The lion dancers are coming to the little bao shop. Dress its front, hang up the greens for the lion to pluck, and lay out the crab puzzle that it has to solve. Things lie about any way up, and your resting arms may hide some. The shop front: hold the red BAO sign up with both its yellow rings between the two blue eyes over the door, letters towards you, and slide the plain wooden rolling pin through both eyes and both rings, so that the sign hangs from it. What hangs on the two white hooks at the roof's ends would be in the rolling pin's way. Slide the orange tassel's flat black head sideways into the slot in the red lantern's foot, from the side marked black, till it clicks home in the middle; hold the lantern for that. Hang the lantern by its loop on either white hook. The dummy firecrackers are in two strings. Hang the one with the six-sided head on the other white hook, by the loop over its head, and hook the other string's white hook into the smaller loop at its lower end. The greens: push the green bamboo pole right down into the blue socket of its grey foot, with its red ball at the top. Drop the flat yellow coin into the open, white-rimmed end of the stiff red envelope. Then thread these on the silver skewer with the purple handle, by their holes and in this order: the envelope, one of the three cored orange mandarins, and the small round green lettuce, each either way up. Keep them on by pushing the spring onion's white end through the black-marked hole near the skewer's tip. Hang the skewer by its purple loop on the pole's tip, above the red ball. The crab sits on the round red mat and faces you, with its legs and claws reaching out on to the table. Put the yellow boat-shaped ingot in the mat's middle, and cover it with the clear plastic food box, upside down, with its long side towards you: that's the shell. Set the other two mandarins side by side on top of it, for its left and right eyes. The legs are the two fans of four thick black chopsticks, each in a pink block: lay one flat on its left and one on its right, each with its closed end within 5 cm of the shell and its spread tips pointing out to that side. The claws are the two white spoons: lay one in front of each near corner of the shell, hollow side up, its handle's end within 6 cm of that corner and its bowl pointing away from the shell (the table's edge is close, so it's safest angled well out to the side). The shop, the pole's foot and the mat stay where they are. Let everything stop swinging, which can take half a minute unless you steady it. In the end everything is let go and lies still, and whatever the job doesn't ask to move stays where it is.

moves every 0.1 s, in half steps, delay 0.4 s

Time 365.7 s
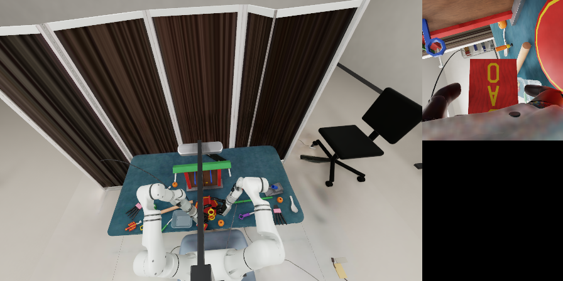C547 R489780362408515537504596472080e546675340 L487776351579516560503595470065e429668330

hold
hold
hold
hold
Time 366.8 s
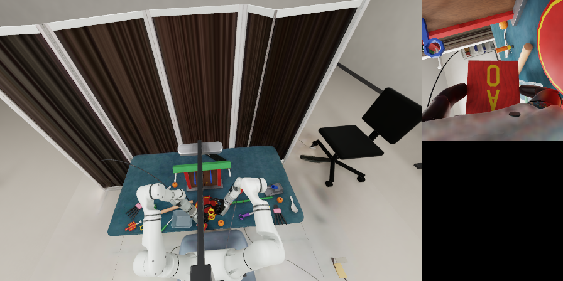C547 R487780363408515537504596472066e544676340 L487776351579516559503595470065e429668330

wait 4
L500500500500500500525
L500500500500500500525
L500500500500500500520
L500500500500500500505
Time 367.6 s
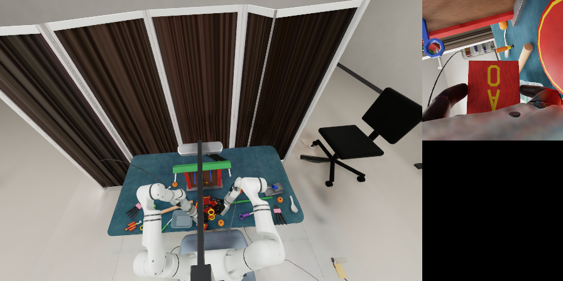C547 R487780363409515538504596472066e544676340 L487776351579516559503595470065e429668330

hold
hold
L500500498
L472498500
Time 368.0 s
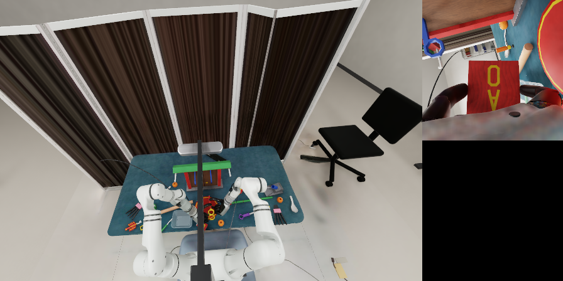C547 R487780363408515537504596472066e544676340 L487776351579516560503595470079e428667330

L442494500
L421494504
L450496500
L453490511
L444482522
L430480531e483486491
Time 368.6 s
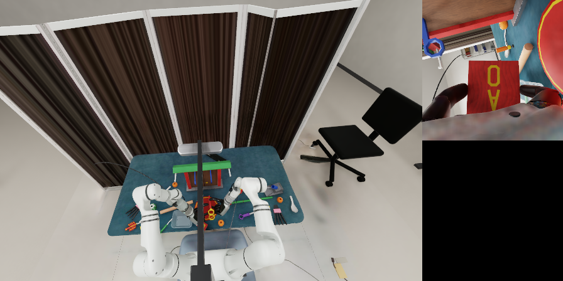C547 R487780363408515537504596472065e544676340 L480776351579516559503595470079e424667329

L455486517e496490496
L456486521508504503500
L448484526516512503500
L454492525512506505500
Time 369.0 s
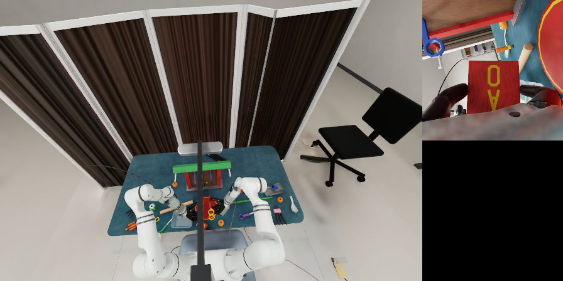C547 R487780363408515537504596472065e544676340 L469773354579516559503595470079e418665327

L479502512516510505500
L495506508523520508500
L491510513529522512500e502496498
L491512513529524514500
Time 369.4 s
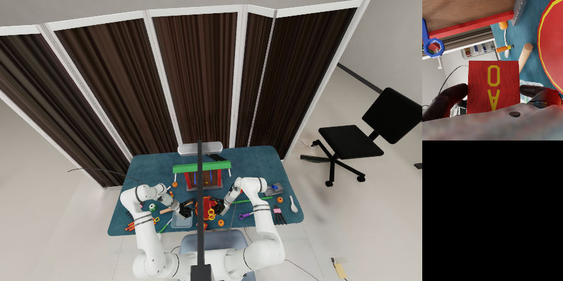C547 R487780363408515537504596472065e544676340 L459771358581514557500597476079e416664325

L491514513527520514500
L493514510527522516500
L489514509525524518500
L487514511525524518500
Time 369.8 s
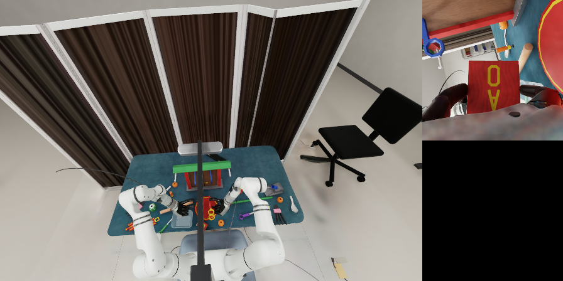C547 R487780363408515537504596472065e544676340 L457772360588511546491599493079e414664325

L489516507525524518500
L490520503525524520500
L490520505522524522500
L490520505520524524500
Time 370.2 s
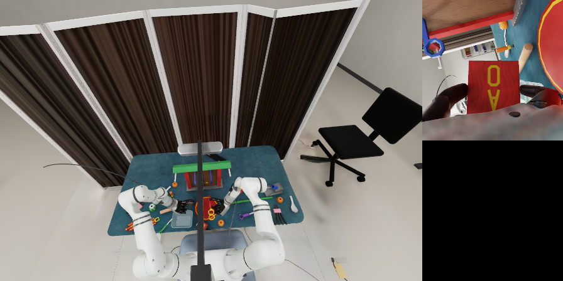C547 R487780363408515537504596472065e544676340 L455775362593514533480597514079e414664324

L490522503520526524500
L488522501520526526500
L488522503518524525500
L490522503518524527500e507516509
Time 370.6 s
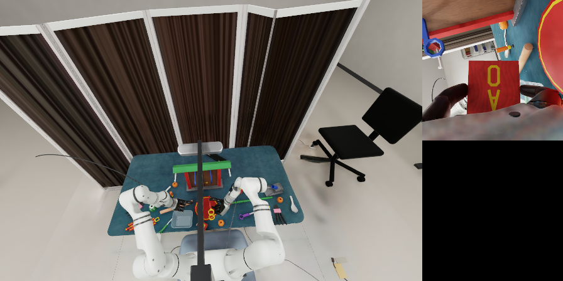C547 R487780363408515537504596472065e544676340 L452779363595524520471589534079e415665325

L490522503516524527500e507518509
L487520507514514523500
L490522505516522529500
L492522503514524529500
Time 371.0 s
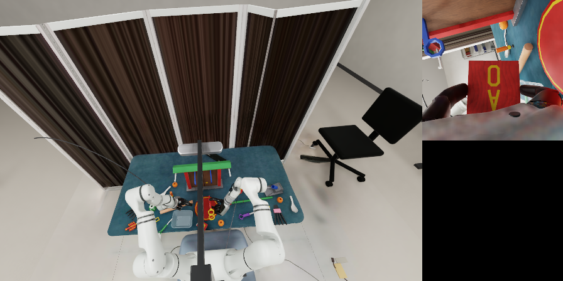C547 R487780363408515537504596472065e544676340 L450784363592540506463577552079e420666327

L494520506512524529500
L492518505514522531500
L493518508514522531500e553524510
L494518506512522533500e556526506
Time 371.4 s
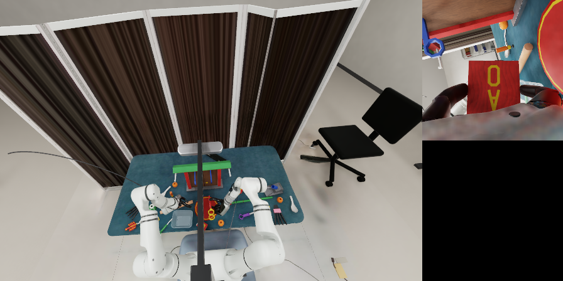C547 R487780363408515537504596472065e544676340 L447788364582557498458563566079e425670330

L493516512510518531500
L495516514510520531500
L495514514512520533500
L497514510512520533500
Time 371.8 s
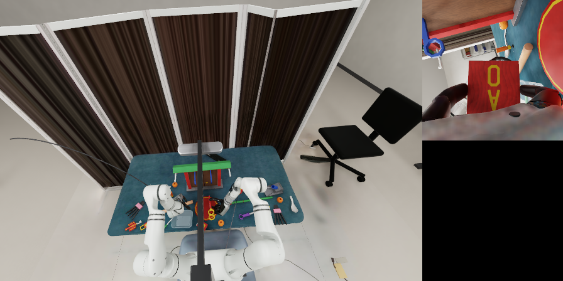C547 R487780363408515537504596472065e544676340 L445792365567574491458547577079e436674332

L497514512510518531500
L497512510506514527500
L497508510504512522500
L499508508504510520500
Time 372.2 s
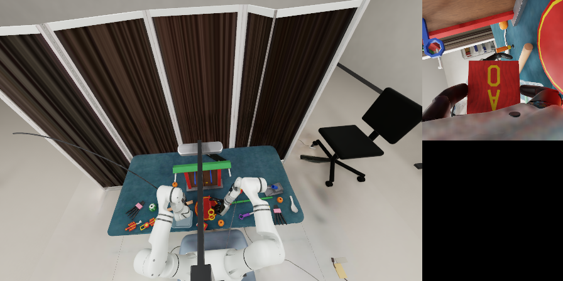C547 R487780363408515537504596472065e544676340 L444796367544589489461530587079e450680331

L499508510506510521500e548530479
L499510508506512521500
L500506506503510514500
L500502502502504504500
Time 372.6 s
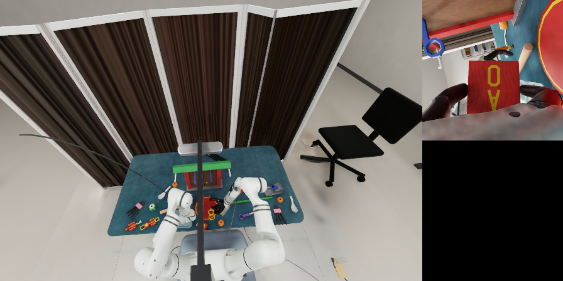C547 R487780363408515537504596472065e544676340 L443798369528595489464522591079e459685329

hold
hold
hold
hold
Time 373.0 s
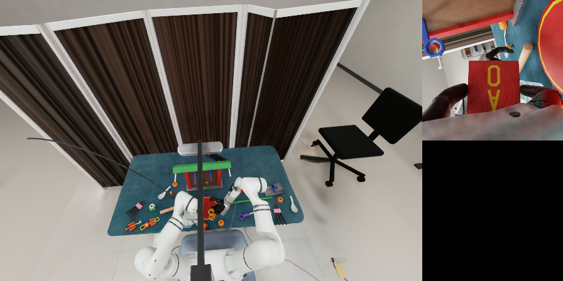C547 R487780363408515537504596472065e544676340 L442799370517598490468515594079e466690326

L507506509500500502460
L514510521500498500460
L520512528500498498480
L518514525
